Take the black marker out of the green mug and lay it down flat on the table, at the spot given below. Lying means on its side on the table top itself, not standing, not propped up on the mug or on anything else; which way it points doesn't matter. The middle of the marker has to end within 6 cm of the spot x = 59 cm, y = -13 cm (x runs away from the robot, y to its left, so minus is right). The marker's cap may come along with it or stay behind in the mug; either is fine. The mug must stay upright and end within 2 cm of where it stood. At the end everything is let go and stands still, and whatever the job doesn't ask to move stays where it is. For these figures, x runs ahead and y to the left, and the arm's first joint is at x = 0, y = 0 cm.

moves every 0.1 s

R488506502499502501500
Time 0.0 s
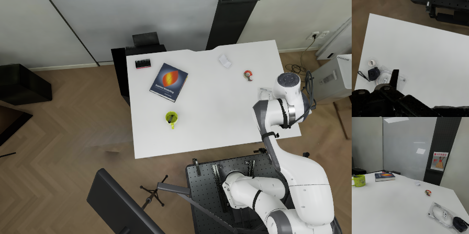C577 R623746306533593486410526464088e602682196

R476512504499503501500
R463518506498505502500
R455522507498507502500
R453524507498507502500
R454525507498508502500
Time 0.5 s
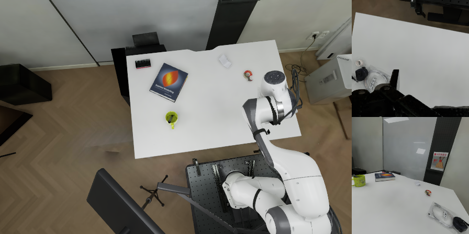C577 R610752308530593482408524468088e600681201

R454524508498508503500
R454524508498508503500
R454523509498508503500
R454522510498508503500
R454522510498508503500
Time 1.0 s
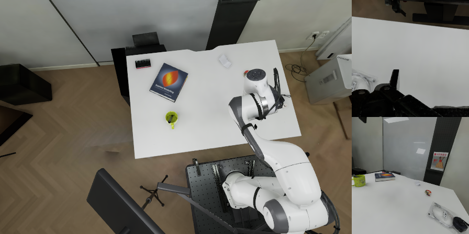C577 R594761310526594477405520474088e598680209

R454522510498509503500
R453522510498509502500
R453522510498509502500
R453522510498508502500
R453523510498508503500
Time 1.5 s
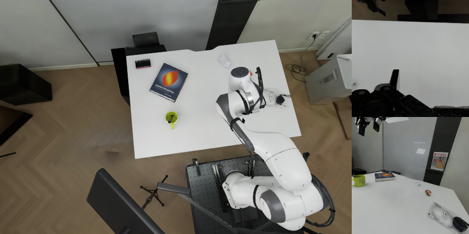C577 R578769312521594472403517481088e596680219

R453523509498508503500
R453523509498509503500
R453523509498509503500
R453523509498509503500
R453523509498508502500
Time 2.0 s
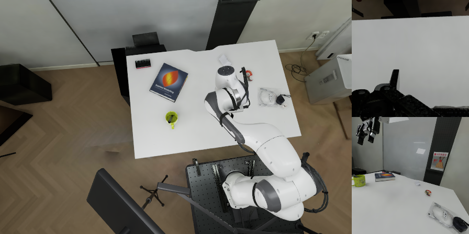C577 R561778315516594468401513489088e592681229

R452523508497508502500
R452523508497508502500
R452523508497509503500
R452523509497509503500
R453523509497509503500
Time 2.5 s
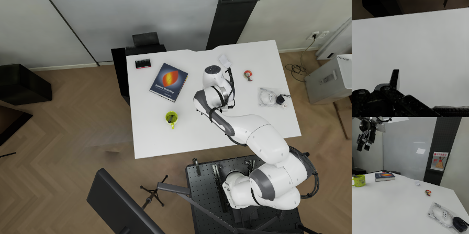C577 R545787317510593465401510496088e588684239

R453524508497509502500
R452524508497509502500
R452524507497509502500
R452524507497509502500
R452524507497509503500
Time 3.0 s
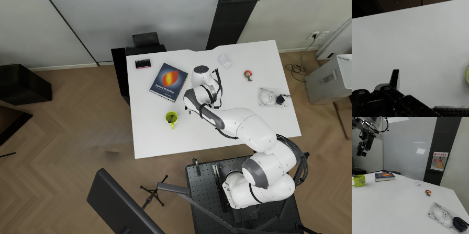C577 R529796319505592461400507504088e583689249

R452524508497508503500
R453525507497508502500
R453525507497509502500
R452525507497509502500
R452526506497509502500
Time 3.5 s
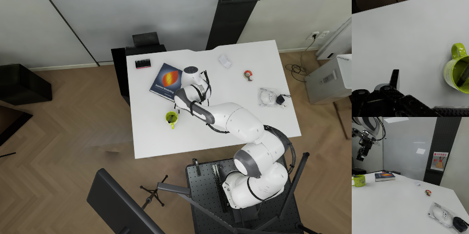C577 R513805321499591459401504512088e577695259

R452526506497509503500
R453526506496509503500
R454525506496509502500
R458523506497508502500
R463521505497507502500
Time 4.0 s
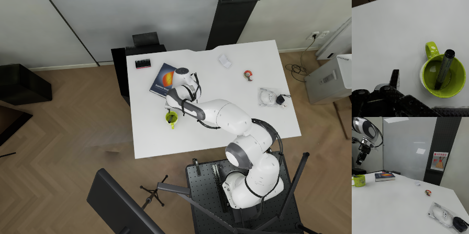C577 R498815322493590457402501519088e571703266

R468517503497506501500
R474513503498506501500
R478510502498505501500
R482508501498505501500
R484506501498505501500
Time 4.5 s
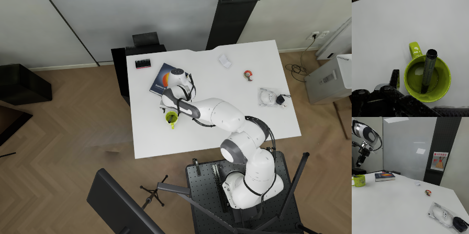C577 R490820323490589456403500523088e568708270

R486506500498504500500
R487505500499504500500
R487506499499504500500
R487505499499504500500
R490504498498504500500
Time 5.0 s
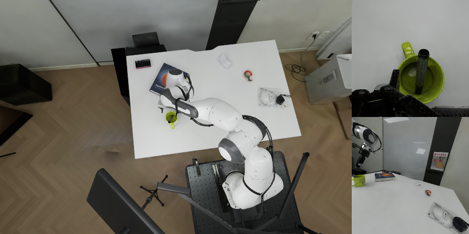C577 R487822323489589455403500524088e566711271

R492502499498503500500
R495501499499503500500
R496500498
R496499497
R496499497
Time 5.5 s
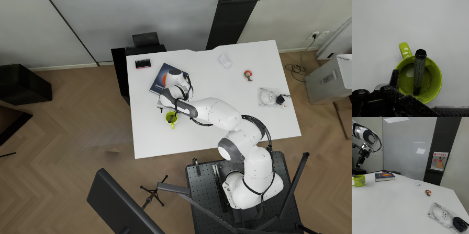C577 R486822324488589455403500525088e566711272

R497500498
R498500499
hold
hold
hold
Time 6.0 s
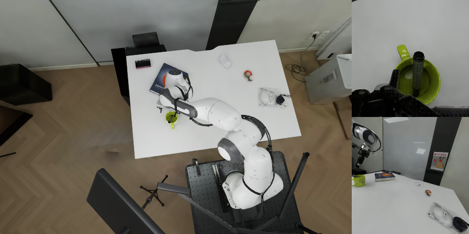C577 R485822323488588455404500527088e566712272

hold
R505514495500500500460
R509525491500499500460
R511527489500499500462
R510529487499499500471
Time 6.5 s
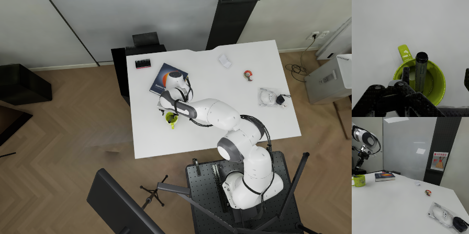C577 R486827322488588455404501528067e566712272

R508525488500498501480
R506521489500497501489
R505517489500497502500
R504514490500497502500
R504512491501497502500
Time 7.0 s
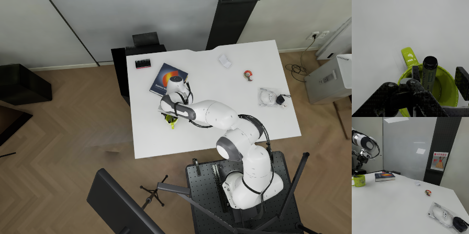C577 R487835318488588454404502529046e565714273

R504508493501497502500
R503507493501496502500
R502507493500496502500
R502508492500496502500
R502508493500497502500
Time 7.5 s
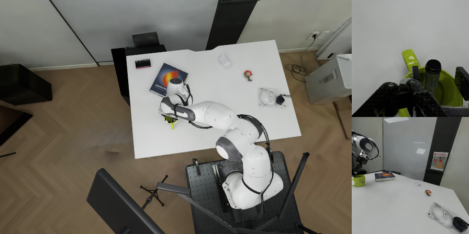C577 R487838317488588455404501529046e564714273

R502506494500497502500
R503503496500497502500
R503501496500497501500
R503500497501497502500
R503500497501497502460
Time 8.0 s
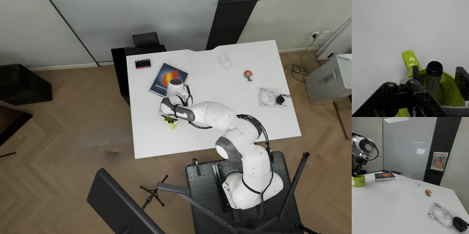C577 R487839316488588455404501528045e564715274

R503500497500497501460
R503498497500498501460
R502497498500499500467
R502497499500499500476
R502497499500500500482
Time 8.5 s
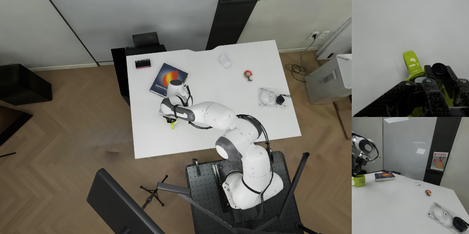C577 R487840316488588454403500526018e564715274

R502497499500500500482
R502497499500500500482
R502498500
R501498500
hold
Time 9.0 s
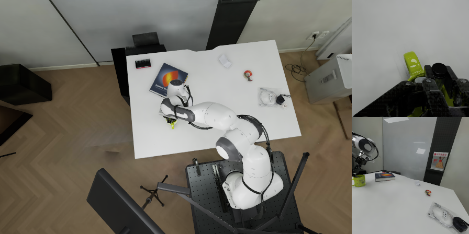C577 R487839315488588455403500526018e565713273

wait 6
R499488496
R498476492
R499454488
R501435484
R506430487
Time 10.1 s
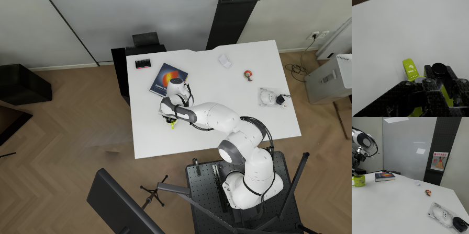C577 R486828314487588454403498525018e566708269

R510431490
R510454493500502497490
R508476494499502497490
R504494495499503497490
R502502495498503498490
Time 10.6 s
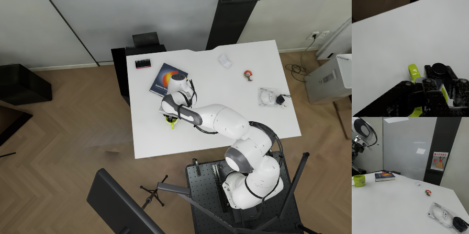C577 R489813312487589455403498524018e570700262

R500503497498503498490
R499502499499503498490
R498500500
R498500500
R498500501
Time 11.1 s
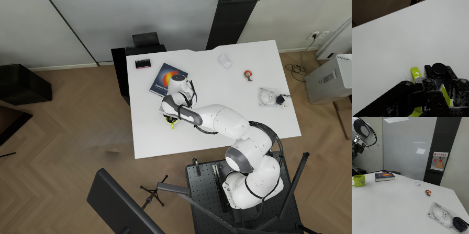C577 R489813311487588455403500526018e570700263

R499501502
R500501502
R500501503
R500501502
R500501502
R499501502
R499501502
R499501502
hold
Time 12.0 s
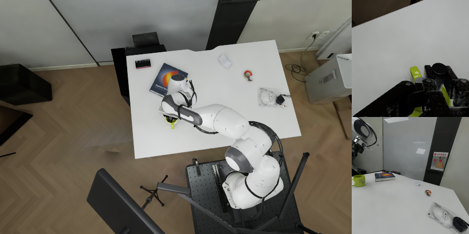C577 R489813312488588455404500526018e570701263

hold
hold
hold
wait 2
R515500505501500499490
R529501510502501499490
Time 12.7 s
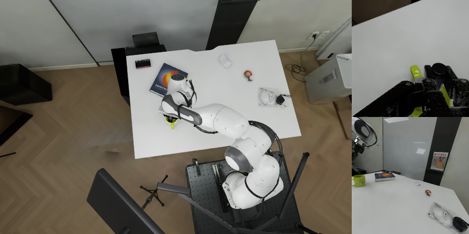C577 R489814312488588455403500526018e570701263

R530500511
R539501512505502498490
R545500512507501497490
R550499512510501497490
R540498508510501498490
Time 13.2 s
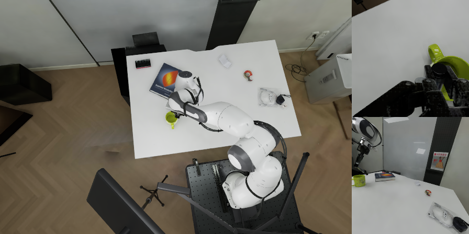C577 R501815319490590458405504530018e573700263

R542498508511501498490
R544500509512501498490
R550501511513501497490
R541501507511501498490
R543501507511501498490
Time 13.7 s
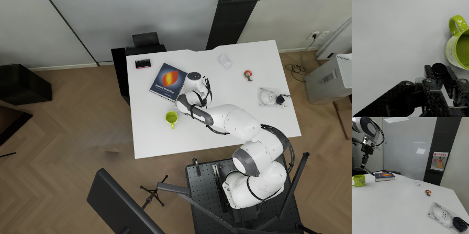C577 R515817325494595470406505534018e578695258

R544502509512501497490
R549503511513502497490
R540501507510502498490
R541502507511502497490
R542502508512502497490
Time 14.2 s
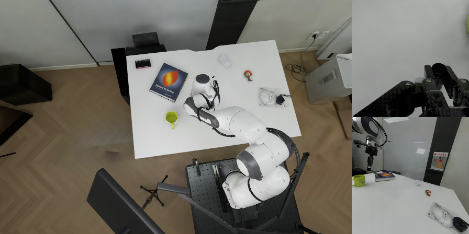C577 R529819331498598480407506537018e581692255

R546504511513503496490
R538502506510503497490
R539503506510503497490
R540504508511503497490
R545506511513504496490
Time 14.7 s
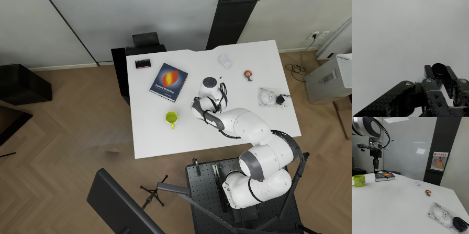C577 R543823337503600492409506541018e583691254

R537503506511503497490
R537504506511503497490
R538505507511503497490
R543507509512503497490
R535504505510503498490
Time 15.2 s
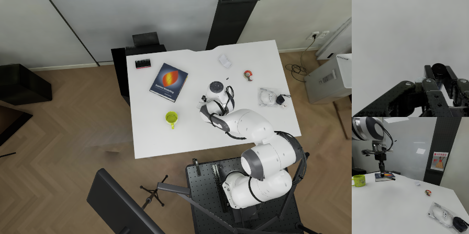C577 R557827343509600503411506546018e585690254

R535506506510503498490
R536508507511503497490
R540512510512503497490
R531511506509502498490
R530515507509502498490
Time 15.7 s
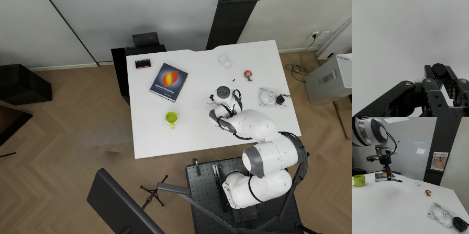C577 R571831348514598514414506550018e587691255

R529518509510503498490
R533521511512503497490
R525518507509502498490
R524521507509502498490
R524522509510502498490
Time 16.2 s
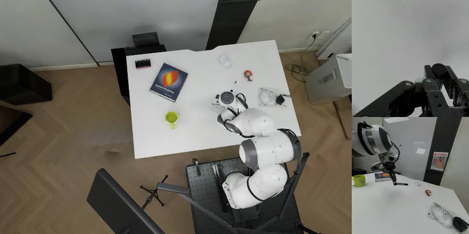C577 R582838352519595523416504554018e586694260

R528526511511503497490
R521522508508502498490
R519526509507501498490
R516528512506501498490
R517529513506500498490
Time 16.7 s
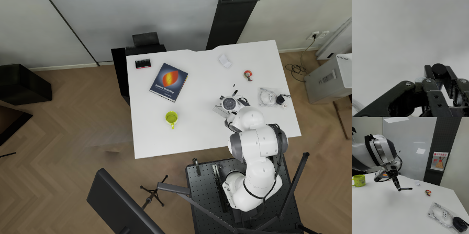C577 R593848355525592532418502558018e577702267

R516528513505500499490
R511526511504499499490
R507522509503499500490
R504517508
R502512507
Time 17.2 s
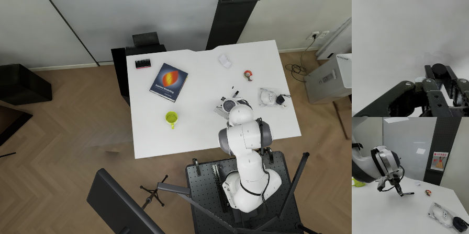C577 R597858356526591533419502559018e569712274

R501508506
R500505505
R500504505
R499504504
R499504504
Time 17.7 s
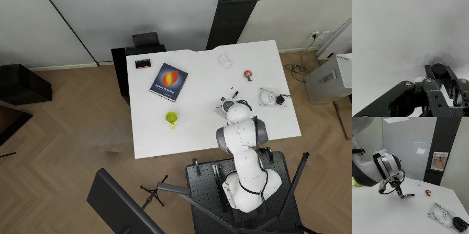C577 R598862357526591533419502558018e567716277

R499502503
R499499503
R498497503
R498497503
R498497503
R498497503
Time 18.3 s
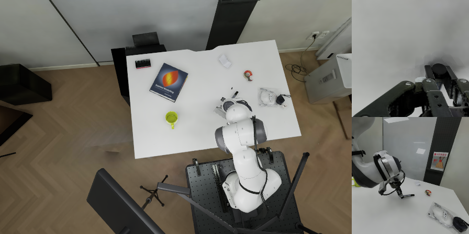C577 R597863358526590534419501558018e567718277

R499497502
R500497501
R500498499
R500498498
R501499498
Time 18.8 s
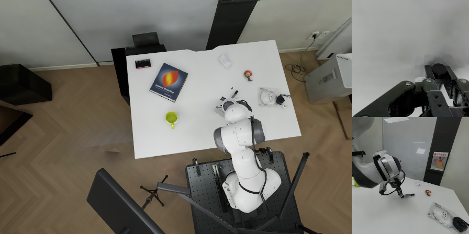C577 R597863359525590535419500558018e565718277

R501499497
R501499497
R500499498
R500499498
hold
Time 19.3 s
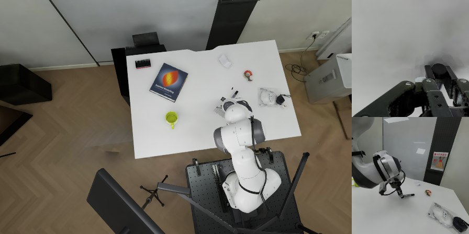C577 R597863358525590535418500558018e565718277

hold
hold
R499498500
R499498500
R499498500
R499498500
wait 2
R500499499500500500519
R500500499500500500519
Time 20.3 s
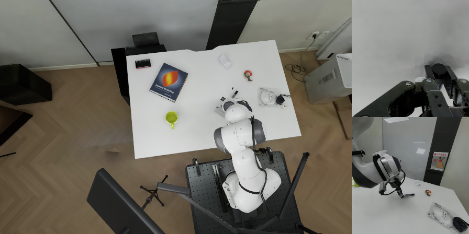C577 R597862358525590535418500558022e566718277

R500500499500500500519
R500500500500500500510
R500500500
hold
hold
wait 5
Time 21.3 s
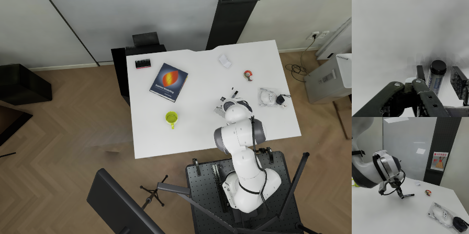C577 R597862358525590535418500558037e566717276

R499488499500500500540
R498476497500500500540
R497457494500500500540
R497442491499500499540
R497439489499500499531
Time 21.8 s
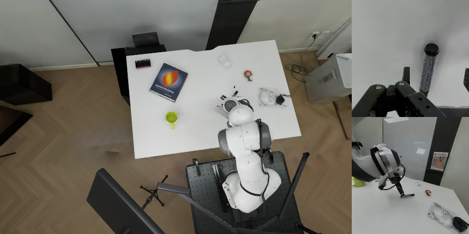C577 R596852359524590536418499557070e569710272

R496441487499500499523
R497460487498500499514
R499477489498500499506
R501491492
R502498496
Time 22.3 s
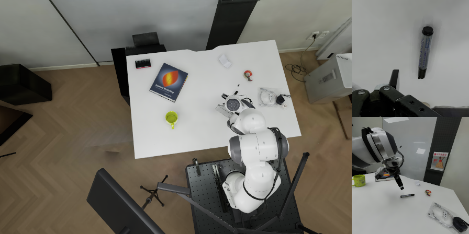C577 R595840355524590536418499557088e576698263

R502500499
R502500501
R502499502
R502498504
R502497505
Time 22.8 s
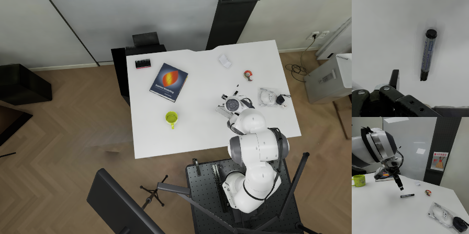C577 R595840355525590535418501557088e576698263

R501498504
R501499503
hold
hold
hold
